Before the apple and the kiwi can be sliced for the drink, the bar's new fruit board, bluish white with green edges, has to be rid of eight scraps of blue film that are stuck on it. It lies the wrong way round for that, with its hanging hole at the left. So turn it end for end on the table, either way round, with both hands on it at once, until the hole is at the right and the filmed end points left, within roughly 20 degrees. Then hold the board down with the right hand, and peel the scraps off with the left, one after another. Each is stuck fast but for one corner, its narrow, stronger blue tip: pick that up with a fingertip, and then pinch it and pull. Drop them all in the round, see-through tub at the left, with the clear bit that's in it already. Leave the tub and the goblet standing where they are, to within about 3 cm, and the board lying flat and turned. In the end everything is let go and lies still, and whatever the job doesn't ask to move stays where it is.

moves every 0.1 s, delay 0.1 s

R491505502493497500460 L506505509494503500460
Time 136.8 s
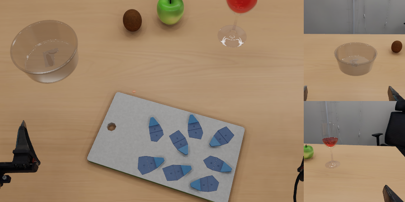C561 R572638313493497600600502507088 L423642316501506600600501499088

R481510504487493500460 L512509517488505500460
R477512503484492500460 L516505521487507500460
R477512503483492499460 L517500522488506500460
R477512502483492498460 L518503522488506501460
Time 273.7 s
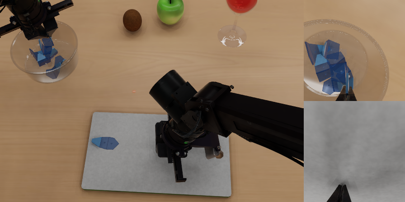C561 R495680316464593504507506400000 L432660382503596526592487536002

R504514499500500497500 L498502511504502500499
R504514499500500497500 L497503511504502500499
R504514499500500497500 L497503510503502500499
R504514499500500497500 L498502508
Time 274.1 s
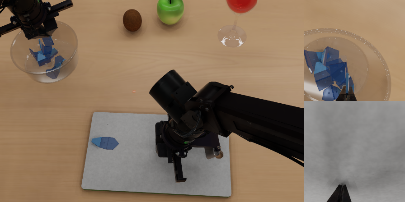C561 R495680316464593504507506400000 L431662384504596528593487534002

R504514499500500497500 L499500505
R504514499500500497500 L500497505
R504514499500500496500 L500496505
R504514499500500496500 L500496505
R504515499500500496500 L500497504
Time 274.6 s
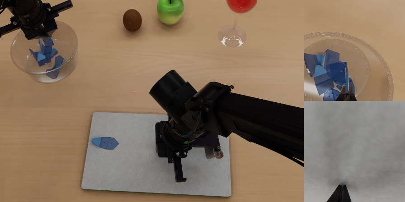C561 R495680316464593504507506400000 L431662385504596528593487533002

R504514499500500497500 L500498503
R504514499500500497500 L500499502
R504514499500500497500
R504514499500500497500
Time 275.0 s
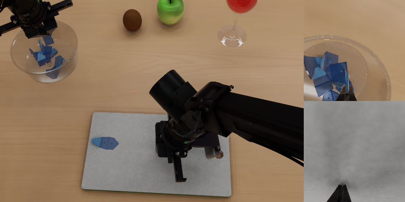C561 R495680316464593503507506400000 L431662386504596529593486533002

R504514499500500496500
R504514499500500496500
R504514499500500497500
R504514499500500497500 L500496500500499500540
R504514499500500497500 L500493500500500500540
R504514499500500497500 L506490487498502501540
R504514499500500497500 L512491474495505501525
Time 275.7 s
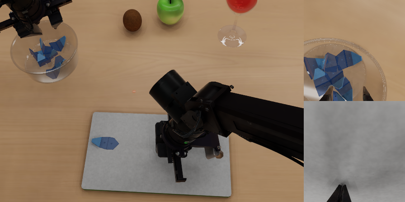C561 R495680316464593504507506400000 L431660386504595530593486533038

R504514499500500496500 L516491467495506502512
R504514499500500496500 L519491467496507502500
R504514499500500497500 L518497467496507502500
R504514499500500497500 L516501468496507502500
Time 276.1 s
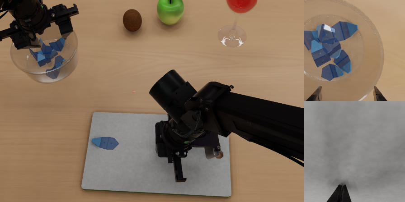C561 R495680316464593503507506400000 L437658374505597523596489526055

R504514499500500497500 L515503468497507502500
R504514499500500496500 L515504469497507503500
R504514499500500497500 L515506470497507503500
R504514499500500497500 L516508470497507502500
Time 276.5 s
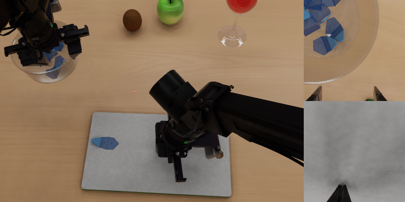C561 R495680316464593504507506400000 L443659362505598518598492518055

R504514499500500497500 L515510469496507502500
R504514499500500496500 L515511469496507502500
R504514499500500496500 L515511469496507503500
R504514499500500497500 L515511470496507503500
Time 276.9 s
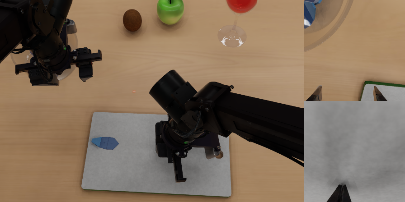C561 R495680316464593504507506400000 L449663350505599512599494509055

R505514499500500497500 L515511470497507502500
R504514499500500497500 L514512469497507502500
R504515499500500496500 L514512469496506502500
R504514499500500496500 L515511470496506503500
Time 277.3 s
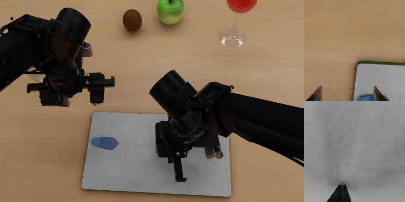C561 R495680316464593504507507400000 L455667338504600507600496499055

R504514499500500496500 L514513469496506503500
R504514499500500497500 L513513471496506502500
R504514499500500497500 L507509481498503502500
R504514499500500497500 L506508486498502501500
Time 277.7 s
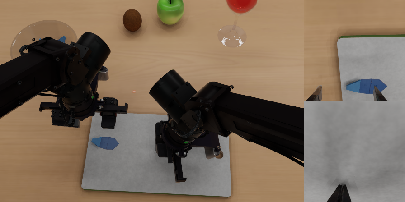C561 R495680316464593504507506400000 L460672327503600501599498490055

R504514499500500497500 L505508486498502501500
R504514499500500497500 L505509485498502502500
R504514499500500496500 L505508487498502501500
R504515499500500496500 L503506490498502501500
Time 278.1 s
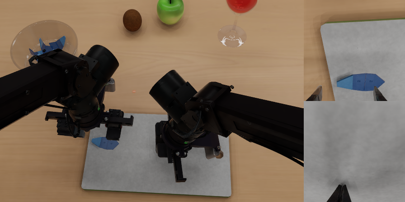C561 R495680316464593504507506400000 L462675323502600499599498487055

R504514499500500496500 L501506494
R504514499500500497500 L500507496
R504514499500500497500 L499508497
R504514499500500497500 L499510497
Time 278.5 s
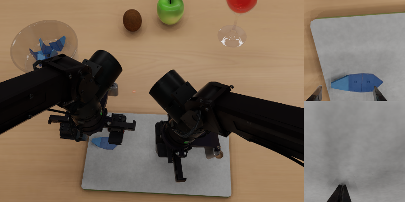C561 R495680316464593503507506400000 L463677321502600499599498486055

R504514499500500497500 L499510497
R504514499500500497500 L499507497
R504514499500500496500 L499504496
R504514499500500496500 L499503496
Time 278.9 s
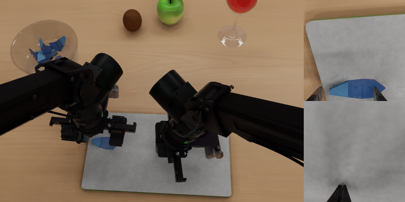C561 R495680316464593504507506400000 L463679321502600499599498486055

R504514499500500497500 L499503497
R504514499500500497500 L499504497
R504514499500500497500 L499504497
R504514499500500496500 L499503497
R504514499500500497500 L499503497
R505514499500500497500 L499503497
R504514499500500497500 L499503497
R504514499500500496500 L499503497
R504514499500500496500 L499503497
R504514499500500496500 L499502497
R504514499500500497500 L500502498499500501464
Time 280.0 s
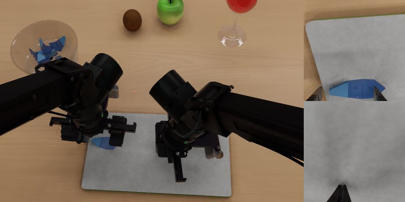C561 R495680316464593504507506400000 L463679321502600499599498486055

R505514499500500497500 L501501499499500501464
R504514499500500497500 L498500499499499502476
R504514499500500496500 L505501498499500498493
R504514499500500496500 L507498497498500497500
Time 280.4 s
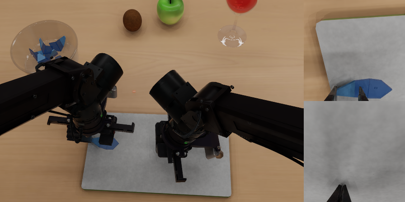C561 R495680316464593504507507400000 L461678322498600500599502486022

R505515499500500496500 L507496498498500497500
R504514499500500497500 L508493497498500497500
R504514499500500497500 L509491497499500496500
R504514499500500497500 L509492497499500496500
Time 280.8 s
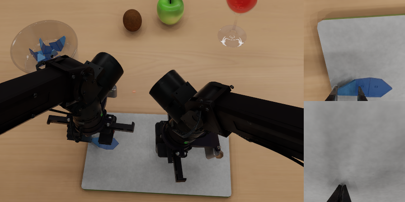C561 R495680316464593504507506400000 L461678322497600499599503486021

R504514499500500496500 L509494497499500496500
R504514499500500496500 L508495497499500496500
R504514499500500496500 L508496498499500496500
R504514499500500497500 L508496498499500496500
R505514499500500497500 L507496498499500497500
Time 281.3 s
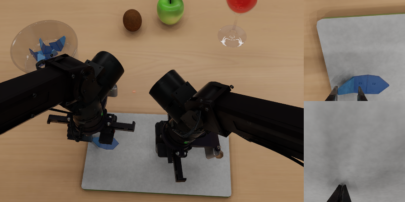C561 R495680316464593503507506400000 L462677322498600499599502486021

R504514499500500497500 L507497498499500497500
R504514499500500496500 L505499498
R504514499500500496500
R504514499500500496500 L494500503502500503500
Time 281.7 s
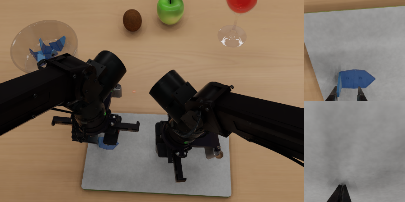C561 R495680316464593504507506400000 L465676320503600497599496486020

R504514499500500497500 L494500503502500503500
R504514499500500497500 L495500502
R504514499500500497500 L497500501
R504514499500500497500
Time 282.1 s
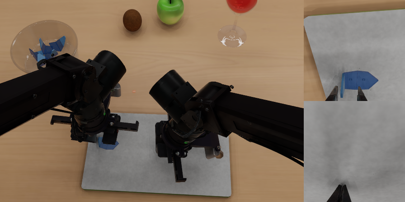C561 R495680316464593504507506400000 L464676321501600498599499486020

R504514499500500497500
R504515499500500496500
R504514499500500496500
R504514499500500496500 L498504499499500500480
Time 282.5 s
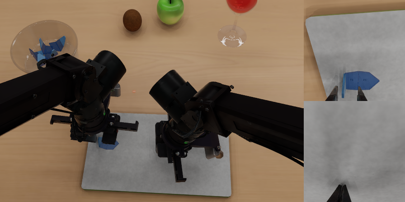C561 R495680316464593504507506400000 L464676321501600499599499486020

R504514499500500497500 L497508500499500500480
R505514499500500497500 L498507500500500500492
R504514499500500497500 L501505500
R504514499500500496500 L503501500
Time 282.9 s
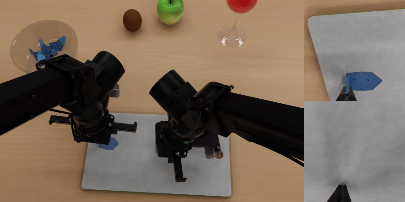C561 R495680316464593504507506400000 L463676321500600499599499485001

R504514499500500496500 L504496500
R504514499500500496500 L507491499
R505514499500500497500 L510487499
R505515499500500497500 L510478498
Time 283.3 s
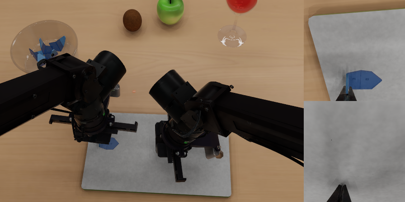C561 R495680316464593503507506400000 L464675321499600499599501485001

R504514499500500497500 L508473499
R505514499500500496500 L502480499
R507515499500500495500 L502489501
R507515498500500495500
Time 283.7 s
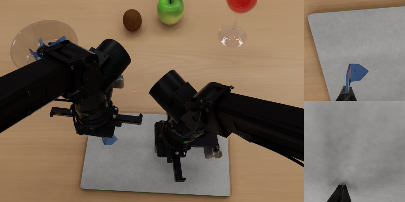C561 R494680316463593504507507400000 L467667321501600499599499485002

R507515498500500495500
R507515498500500495500
R507515499500500495500
R507514499500500495500
R507514498500500495500
R507515498500500495500
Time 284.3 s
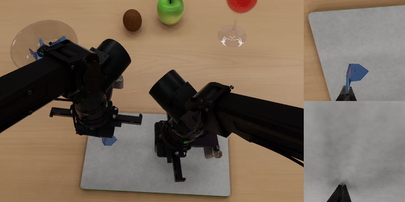C561 R494680316463593504507507400000 L467667321500600499599499485002

R507515499500500495500
R507514499500500495500
R507514498500500495500
R507515498500500495500
R503506499500500495500 L492493509
R500497500500500495500 L484486519502500500499
R501491500500500496500 L478483525
R501485499 L478485525503501501500
R503481499 L477488525503501501499
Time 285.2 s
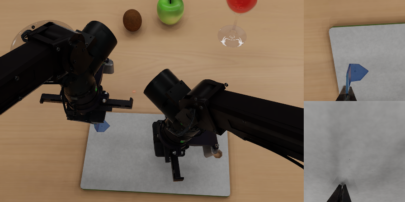C561 R494679316468595504508506401000 L462662328502600501599498487002

R504479499 L476489526503502501499
R507481499 L476489527503502501499
R511483499 L476489527502502502499
R514484500 L476489526502502502499
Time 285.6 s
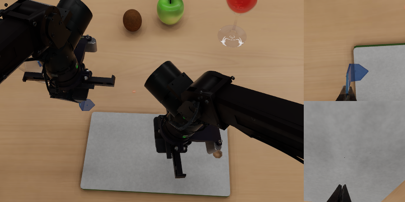C561 R495673316468595504507506400000 L454658338502600504599498487002

R515485500 L475490526503502502500
R516487499 L475491526503502501499
R516489497 L476492527503501501499
R517490497 L476494527
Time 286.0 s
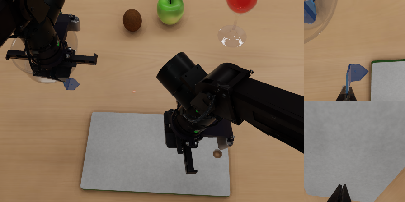C561 R501668316468595504506507400000 L445654349502600508599499487002

R517491497 L477495527502502501499
R518491497 L476498527503502501500
R518491497 L477499527503502500500
R517491497 L477501528503501500499
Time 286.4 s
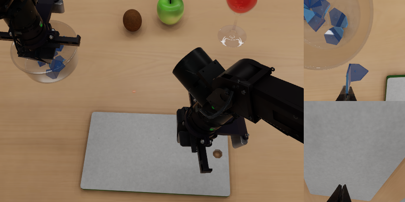C561 R507665316468595504506507400000 L436653360501599511599500487002

R517492497 L477503528
R511495497 L486502516
R506497497 L489506513501502500499
R502499497 L489507514502502500499
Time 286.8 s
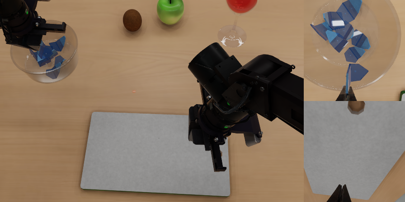C561 R511663315468595504506507400000 L429654369501599513599501488002

R501498498 L489508517503502500500
R501498498 L490505512
R501498499 L493504510
L495505509
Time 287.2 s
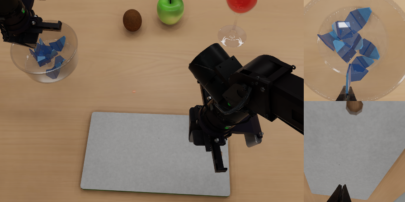C561 R512663315468595504507506400000 L425657373501599514599501487002

L496507509503501500499
L495505508
L496504508
L496503507
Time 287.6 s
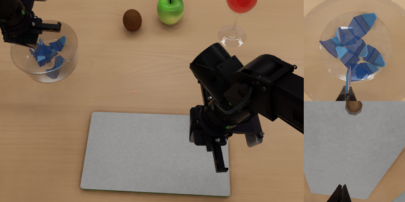C561 R512662315468595503507506400000 L424660375501599515599501486002

L496504507
L496504507
L497501505
L498500504
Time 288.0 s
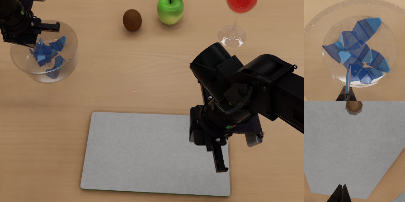C561 R512662315468595503507506400000 L423662377501599515599501486002

L500498503
L500498503
L500499503
L500499502
L500499502
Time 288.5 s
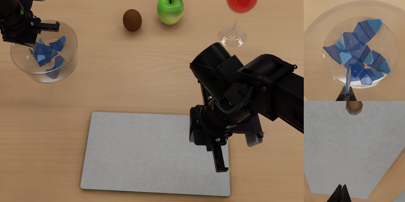C561 R512662315468595503507506400000 L423662377501599516599501486002

hold
hold
hold
R500500500500500500540 L500497500501500500540
R500500499500500500540 L500495500501500500540
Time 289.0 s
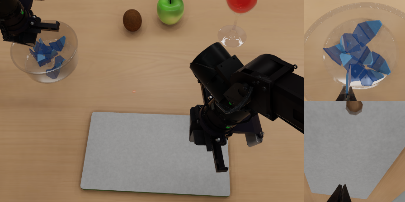C561 R512662315468595503507506400005 L423662377501599517599501486006

R500500500500500500540 L500487493500500500540
R500500500500500500526 L500478486500500500525
R500501500500500500513 L500477477500500500512
L500483472
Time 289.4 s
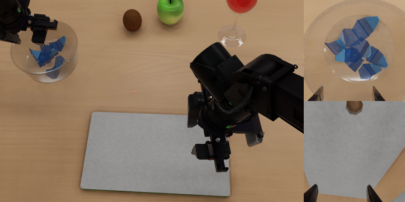C561 R512662315467594504507506400054 L423657375501599517599501486054

L500491473
L501493479
L500494483
L500496490
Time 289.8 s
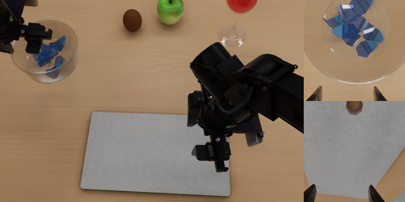C561 R512662315467594504507506400056 L423654365501599516599501486055

L500496492
L500497492
L500496490
L500497491
